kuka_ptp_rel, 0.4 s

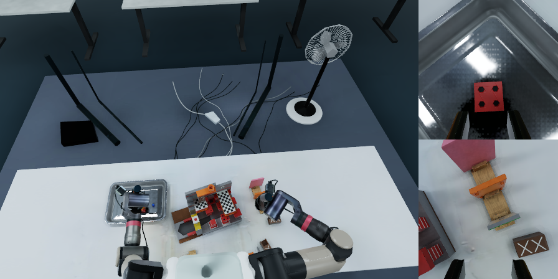R joints -24 -77 18 -125 -53 70 -26, 342 -317 167, 34 0 -94, -23 -97 -8, 46. L joints -41 27 8 -73 -1 74 39, 463 424 59, 33 38 -87, 76 -65 0, 39. Camera -96 -14 1426, 57 -3 -82, -8 -100 -2

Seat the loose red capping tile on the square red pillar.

R: GRIP(46.1)
L: PTP_REL {A1 -1.70, A2 -0.03, A3 -0.04, A4 5.63, A5 -0.41, A6 -3.78, A7 -0.51}
L: GRIP(48.0)
